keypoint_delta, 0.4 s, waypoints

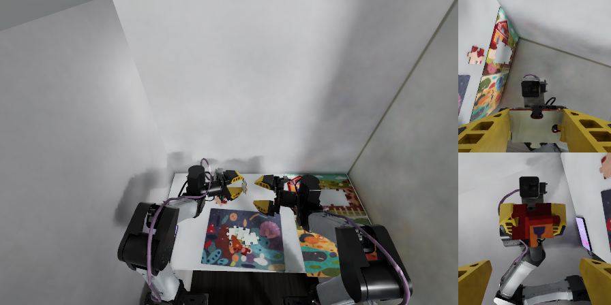R 86 626 412, -96 7 29, -2 96 -30, 88. L 26 638 466, 95 12 29, 2 -94 33, 50. Camera 821, -2 71 71, 100 3 0

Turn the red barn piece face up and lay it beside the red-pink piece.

R497493508503498499501492514 L499487499501498493503487504
